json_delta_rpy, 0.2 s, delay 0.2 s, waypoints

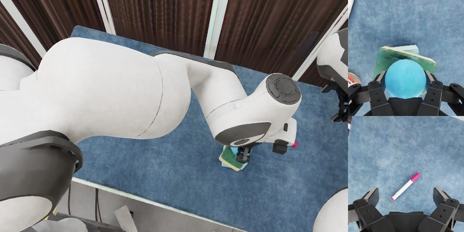R 563 -378 218, 0 0 -100, -94 -33 0, 85. L 402 -174 133, 0 0 -100, -100 -1 0, 57. Camera 105 -55 860, 41 13 -90, 29 -96 0

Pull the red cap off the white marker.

{"right": {"position": {"x": -0.5, "y": 0.2, "z": -0.3}, "rotation": {"roll": 0.0, "pitch": -0.1, "yaw": -0.3}, "grip": 0.99}, "left": {"position": {"x": 0.6, "y": 0.1, "z": -0.6}, "rotation": {"roll": 0.2, "pitch": 0.4, "yaw": -0.1}, "grip": 0.20}}
